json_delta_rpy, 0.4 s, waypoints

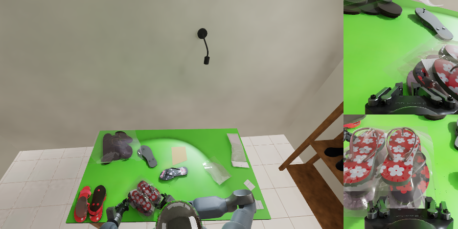R 350 111 22, 46 57 -68, 78 -62 0, 66. L 362 321 38, 76 -14 -64, -1 -98 20, 17. Camera -53 22 1300, 70 -4 -71, -7 -100 -1

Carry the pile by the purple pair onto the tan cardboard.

{"right": {"position": {"x": 4.2, "y": 6.0, "z": 10.5}, "rotation": {"roll": 1.1, "pitch": -0.9, "yaw": 0.1}, "grip": 0.25}, "left": {"position": {"x": -0.3, "y": 2.0, "z": -0.4}, "rotation": {"roll": 0.1, "pitch": 0.1, "yaw": 0.1}, "grip": 0.17}}
